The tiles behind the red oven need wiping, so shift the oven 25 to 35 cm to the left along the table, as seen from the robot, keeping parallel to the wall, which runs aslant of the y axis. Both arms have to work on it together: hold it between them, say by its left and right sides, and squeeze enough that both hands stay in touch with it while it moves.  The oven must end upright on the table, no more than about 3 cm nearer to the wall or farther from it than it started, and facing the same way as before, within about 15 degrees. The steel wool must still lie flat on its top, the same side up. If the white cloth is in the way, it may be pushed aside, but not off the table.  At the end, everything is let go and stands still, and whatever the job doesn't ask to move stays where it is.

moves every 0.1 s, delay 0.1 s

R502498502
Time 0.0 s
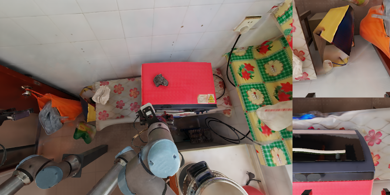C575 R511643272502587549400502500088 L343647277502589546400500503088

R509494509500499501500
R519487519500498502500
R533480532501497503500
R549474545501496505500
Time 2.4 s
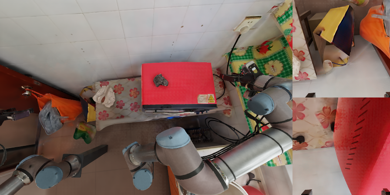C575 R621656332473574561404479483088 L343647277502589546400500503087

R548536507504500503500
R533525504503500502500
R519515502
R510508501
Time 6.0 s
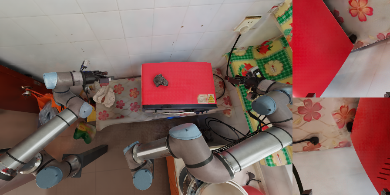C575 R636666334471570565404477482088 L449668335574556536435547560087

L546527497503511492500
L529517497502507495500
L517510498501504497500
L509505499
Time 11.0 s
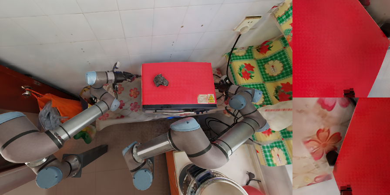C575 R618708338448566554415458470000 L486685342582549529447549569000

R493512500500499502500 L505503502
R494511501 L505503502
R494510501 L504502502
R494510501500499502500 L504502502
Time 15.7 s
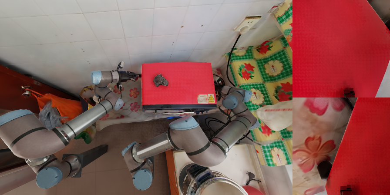C575 R611716339444565551417454468000 L492687344582549529446549569000

R496497500 L502497498
R496497499 L502495498
R496497499 L501494497
R496496498 L501493496
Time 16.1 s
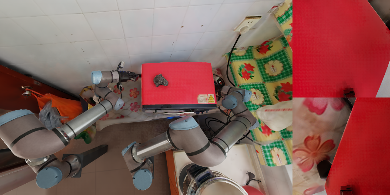C575 R611716339444565552417454468000 L492687344582549529446549568000

R495496499 L501492496
R494495499 L501491496
R492495500 L500490496
R491495500 L500490496
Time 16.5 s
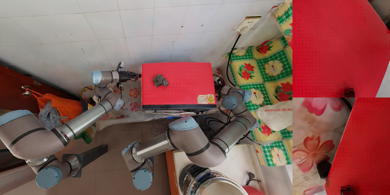C575 R611716339444565552417454468000 L492687344582550529446549568000

R489495500 L498490496
R487495501 L497490496
R486495501 L496490496
R484496501 L495490496
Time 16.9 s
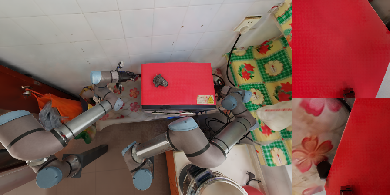C575 R610715338445565552417454468000 L491686344581550529445549568000

R482496501 L493491496
R481497501 L492492496
R480497501 L491492495
R478497500 L490493495
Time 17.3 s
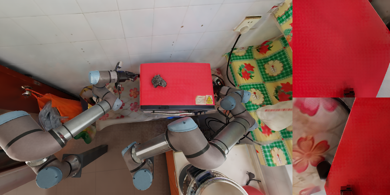C575 R608715338445565552417455468000 L489686344581550529445549568000

R477497500 L488493495
R475498500 L487493495
R474498500 L486494495
R473498499 L485494495
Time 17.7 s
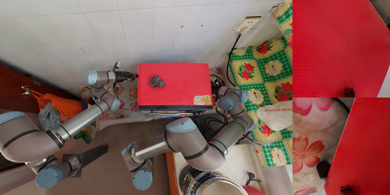C575 R604715338445565552417455468000 L486685343582550529446549568000

R471498499 L484494494
R471499499 L483493494
R469499498 L482493494
R468499498 L482493494
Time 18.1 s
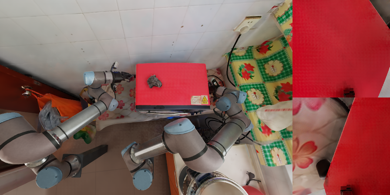C575 R600715337445565552417455468000 L482685342582550529445549568000

R468499498 L481493494
R467499497 L481493494
R500500500500500500500 L500500500500500500500
R500500500 L500500500
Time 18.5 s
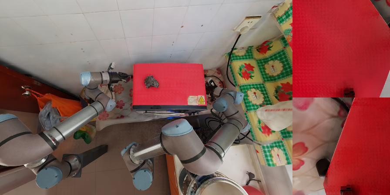C575 R596715336445565552417455468000 L478685341582550529446549568000

R508500501 L502500501
R509500501 L497500499
R513501501 L496500497
R511501500 L495500497
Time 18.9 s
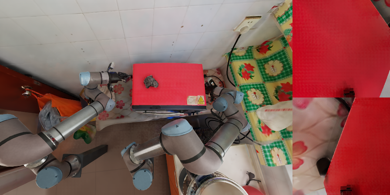C575 R597714337445565552417455468000 L477685342582550529445549568000

R508501500 L495500497
R505502500 L496498498
R503502500 L497497499
R502502500 L498497500
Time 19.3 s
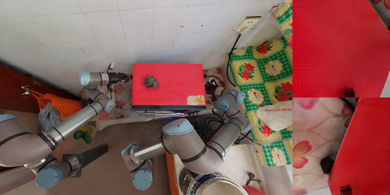C575 R599714337445565552417455468000 L477686341581550529446549568000

L498497500
L499498500
hold
hold
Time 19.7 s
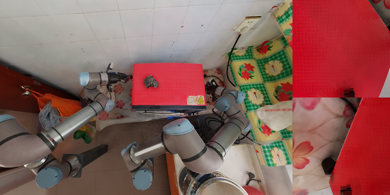C575 R599715337445565552417455468000 L476685341582550529446549568000

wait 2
R500499499 L500501501
L499502502
R501500499 L499503503
R501499498 L498503504
R501499498 L498504504501500499500
R501499498 L498504504
R501499499500500501500 L499504504
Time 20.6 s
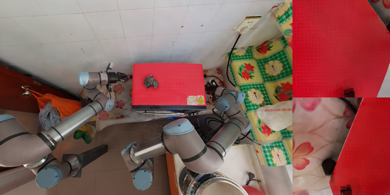C575 R599715337445565552417455468000 L476685341582550529446549568000

L499504504
R501499499 L499504504
R502499500 L499504504
L498504504
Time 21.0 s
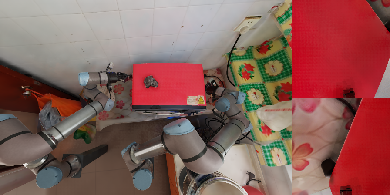C575 R599715336444565552417454468000 L475685342582549530446549568000

L498504504
R501501500 L498504503
R501502500500499501500 L499504503
R501502500 L499504503
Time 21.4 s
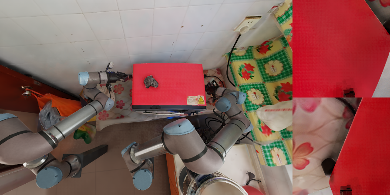C575 R600714336444565552417454468000 L475686343582549530446549568000

R501502500 L499503503
L499503502
L500502502
L500502501
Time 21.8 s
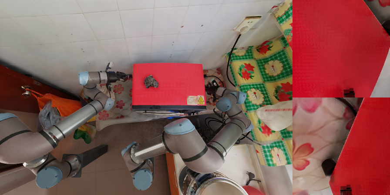C575 R600715336443564552418454468000 L475686344582549530446549568000

L500502501
L500502501
hold
hold
hold
